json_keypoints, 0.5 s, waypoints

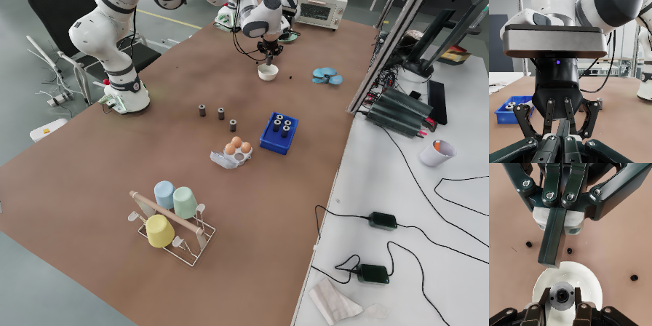R 464 49 129, -8 49 -87, 98 19 1, 30. L 456 82 204, -1 -100 -9, -100 1 -1, 0. Camera 832 -1083 769, -21 54 -82, 89 45 6
{"right": {"points": [473.8, -9.9, 233.0, 439.1, 44.7, 128.8, 488.7, 54.0, 129.4]}, "left": {"points": [456.8, 202.0, 214.6, 446.1, 82.5, 203.6, 466.3, 82.4, 203.7]}}

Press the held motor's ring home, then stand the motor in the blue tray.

{"right": {"points": [476.6, -4.1, 238.5, 455.9, 52.7, 134.4, 475.7, 56.2, 134.3]}, "left": {"points": [468.6, 185.0, 177.4, 455.1, 65.4, 173.3, 475.5, 64.8, 173.4]}}
